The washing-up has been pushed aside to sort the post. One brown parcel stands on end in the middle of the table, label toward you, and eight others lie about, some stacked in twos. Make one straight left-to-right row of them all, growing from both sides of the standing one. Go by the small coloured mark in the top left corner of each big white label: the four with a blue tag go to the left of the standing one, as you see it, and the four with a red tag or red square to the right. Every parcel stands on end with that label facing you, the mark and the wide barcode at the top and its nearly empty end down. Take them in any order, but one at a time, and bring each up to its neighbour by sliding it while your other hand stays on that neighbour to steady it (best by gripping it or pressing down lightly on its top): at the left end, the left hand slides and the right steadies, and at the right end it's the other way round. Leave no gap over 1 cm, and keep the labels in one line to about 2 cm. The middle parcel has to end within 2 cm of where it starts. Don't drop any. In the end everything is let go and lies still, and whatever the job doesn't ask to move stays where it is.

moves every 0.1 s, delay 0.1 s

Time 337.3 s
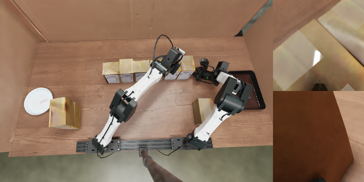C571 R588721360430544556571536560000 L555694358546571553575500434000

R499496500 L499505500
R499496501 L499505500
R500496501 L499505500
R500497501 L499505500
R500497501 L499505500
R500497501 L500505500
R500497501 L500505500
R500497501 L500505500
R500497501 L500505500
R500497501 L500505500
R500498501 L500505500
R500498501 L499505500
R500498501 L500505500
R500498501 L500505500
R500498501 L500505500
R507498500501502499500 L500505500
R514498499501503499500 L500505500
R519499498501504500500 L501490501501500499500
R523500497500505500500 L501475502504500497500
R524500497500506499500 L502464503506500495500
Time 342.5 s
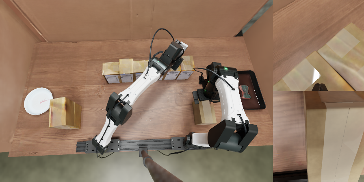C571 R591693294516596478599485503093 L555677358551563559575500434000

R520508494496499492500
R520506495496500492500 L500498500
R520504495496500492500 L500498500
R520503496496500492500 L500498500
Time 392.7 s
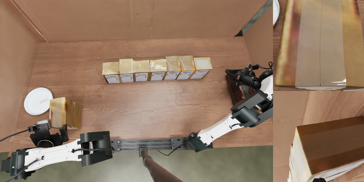C571 R630692343444544570527590464000 L400677265487569571599504515093

L495496503498499497500
L499499502498499498500
L501500502499499499500
hold
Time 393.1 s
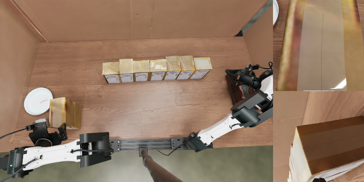C571 R630692343444544570527590464000 L399677266487569571599502516093

hold
hold
hold
hold
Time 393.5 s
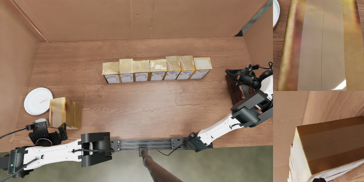C571 R630692343444544570527590464000 L399676266487569571599502516093

hold
hold
hold
hold
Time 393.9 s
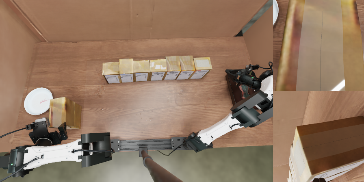C571 R630692343444544570527590464000 L400677266487570571599501517093

hold
hold
R488499493504499499500 L499506506
R476497486507498498500 L499512512499501499500
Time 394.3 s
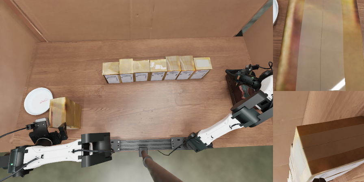C571 R629693342444544570527590465000 L399677267487570570599503516093

R468493482511497497500 L500515516
R466488483514496495500 L501516516499499496500
R467489485514496496500 L500521520500497496500
R467491487513496497500 L499526524500497496500
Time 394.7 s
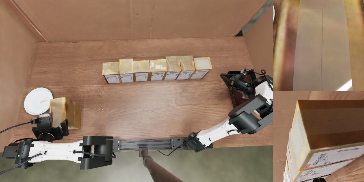C571 R619692335445540573532591474000 L398683273488570570599505512093

R472493491510496498500 L500524521500496494500
R469494491510495498500 L502514511499495493500
R466494489512494497500 L502506503499495494500
R461495486513494496500 L500501499500497497500
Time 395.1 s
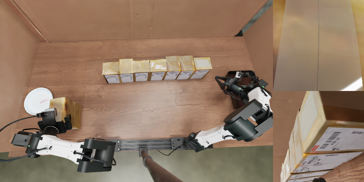C571 R609691330443535574537592484000 L398689279489571570599501514093

R460494486514493496500
R460493485513493497500 L499500499500499500474
R460494485513493497500 L499500499500499500474
R460495484514492497500 L500492498500499500485
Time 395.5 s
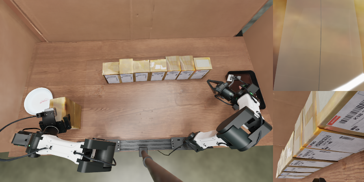C571 R596690325441529575544590500000 L398689279489571570599500515082

R460496483513492498500 L500485497500500500487
R461497482512492498500 L499479498500500501487
R461497481512492498500 L496474499500500503487
R462497481512491498500 L497465504501499500490
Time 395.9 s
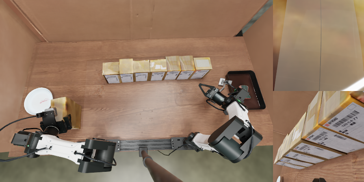C571 R583690319437522574550585517000 L400687278492572569599496516081

R462498480511491498500 L503458509502497496490
R462498479510491498500 L510461515503494490490
R462498478510490498500 L517468519503493484490
R464499479509490499500 L522474519502491480490
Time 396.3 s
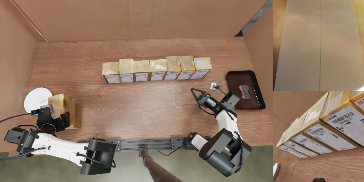C571 R571689312431517571553578533000 L405678281498573568597485519081

R465500479509489499500 L523476519501489479490
R468500480507490500500 L523479518500488479490
R472499482507491501500 L525481517499488479490
R482500488503494502500 L525485516498487479490
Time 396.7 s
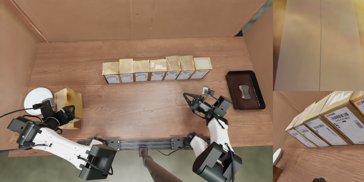C571 R560688306425511566554568550000 L414675287510574566589463527081

R490501493497496505500 L525487516498487478490
R496502498496498504500 L525492515496486478490
R497502499497498503500 L525496514495486478490
R497502499497498503500 L525501513494486478490
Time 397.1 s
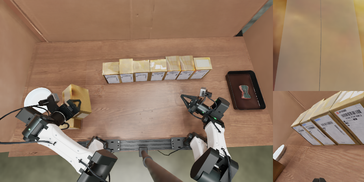C571 R559688304424510564552569551000 L423674292520574564575447538081

R497502499497498503500 L525506511493486477490
R498502500498499502500 L517505506494489483490
L515505505494490484490
L515504506495491486490
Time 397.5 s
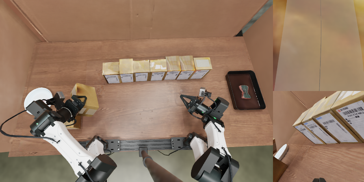C571 R558688304423510563550570550000 L430676294528574561559437550081

L516505506495492486490
L511502504497494490490
L509501504498495492490
L509500504499496493490
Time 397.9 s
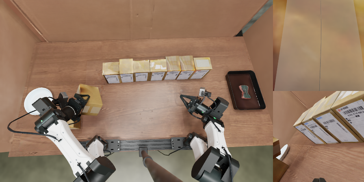C571 R558689304423510563550571550000 L433679295532574559548434557081

L510500504499497493490
L510500504499497493490
L510500504499498492490
L510500504499498492490
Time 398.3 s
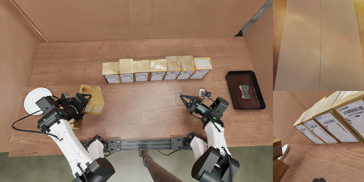C571 R558689304423510563550571550000 L436681296535574557542433561081

L508498504500498494490
L506497504501499495490
L505496503502500497490
L504496503503501498490
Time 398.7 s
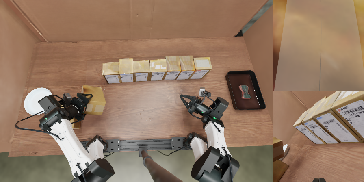C571 R558689304423510563550571550000 L437681296536574556538433564081

L504495503503501498490
L504495503503501498490
L503495503503501499490
L502496502
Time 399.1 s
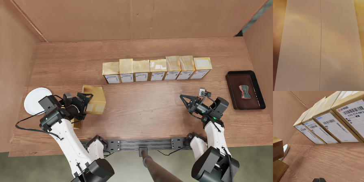C571 R558689304423510563550571550000 L438681297538573558537431563081

L501498501
hold
hold
hold
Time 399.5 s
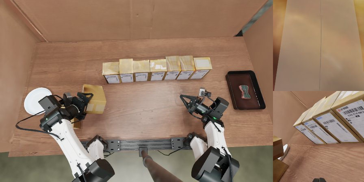C571 R558689304423510563550571550000 L438680297538572558537430562081

hold
R492492497499499499500 L498491508496494500490
R483485494 L496481516493487500490
R478479492499500498500 L491473521490479501490
R478479493495502500500 L485471524488474502490
R479482495493504501500 L483475523487470501490
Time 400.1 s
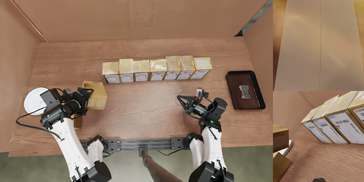C571 R550681301420510559550566556000 L440673303533575558531434568081

R480483495493506502500 L482477524487468502490
R482483496493507503500 L482477523488467502490
R484483497494508503500 L481477523489467503490
R488485499494508503500 L481479522489466504490
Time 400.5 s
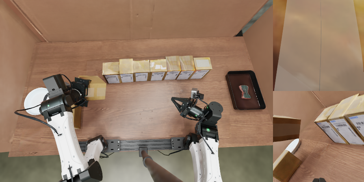C571 R540675296419510557548568556000 L440665311520581555513442581081

R490483501497509503500 L481479522491466504490
R497485505499509502500 L481480522492465505490
R503487507500508501500 L481480521494465506490
R507490508500507501500 L481485515496473506490
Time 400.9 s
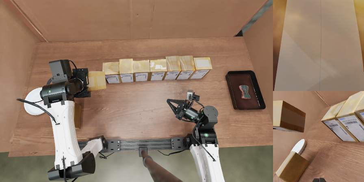C571 R536673294420510559547571552000 L440659318506586550491451587081

R505490506501505500500 L481486513498475507490
R504489505502504500500 L482486512498477507490
R504489505502504500500 L485485514498478507490
R503489504502503500500 L484489510499482506490
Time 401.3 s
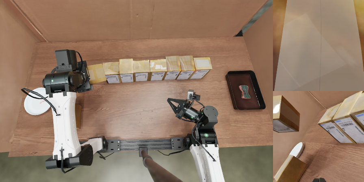C571 R537673295421510561548572551000 L439655322495588547476454585081

R502492502 L484491509500484506490
R502496501 L485490507500485507490
L487490509500486507490
L487491509499486507490
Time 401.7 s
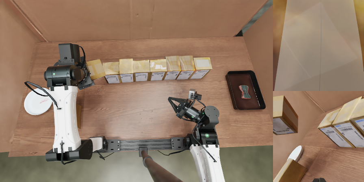C571 R537671296422509562549571551000 L439653324489589545468454583081

L486491508499486506490
L486491508500486506490
L486492506501489506490
L487494504501492506490
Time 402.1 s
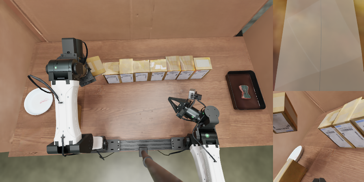C571 R537671296422509562549571551000 L439652327485589543460455580081

L487496502500494506490
L488496502500495506490
L489496502499496506490
L489497502499496507490
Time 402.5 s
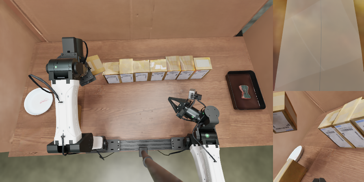C571 R537671296422509562549571551000 L438651327483589543459454579081

L490498502500497506490
L493499501500498504490
L495498500
L498499500
